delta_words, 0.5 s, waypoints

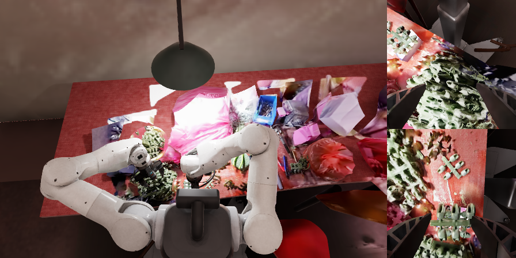R -18 1158 347, 0 100 1, 9 1 -100, 57. L -213 1131 343, 21 94 -26, -79 0 -61, 76. Camera 1258, -1 87 49, 100 1 0

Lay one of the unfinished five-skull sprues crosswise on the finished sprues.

R left 29 down 21 near 10 tipnear 1 cw 4 close 12 L left 29 up 2 away 4 ccw 6 open 1
